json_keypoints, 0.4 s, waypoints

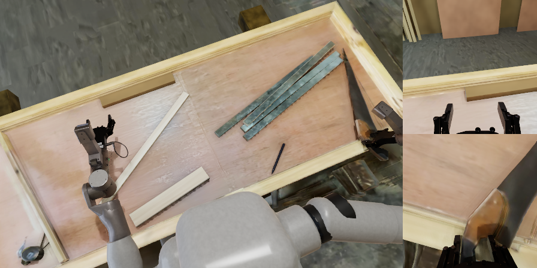R 149 -710 65, 30 9 -95, 29 -96 0, 42. L 571 225 168, 95 -16 -27, -16 -99 3, 70. Camera 72 30 1124, 31 -13 -94, -38 -93 0
{"right": {"points": [112.8, -721.2, 178.8, 140.3, -680.3, 65.1, 158.3, -739.9, 65.0]}, "left": {"points": [457.5, 243.6, 201.0, 564.3, 180.1, 169.3, 578.4, 269.1, 166.8]}}

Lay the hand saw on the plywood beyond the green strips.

{"right": {"points": [108.5, -718.8, 197.9, 145.6, -699.8, 85.0, 151.0, -719.0, 85.3]}}
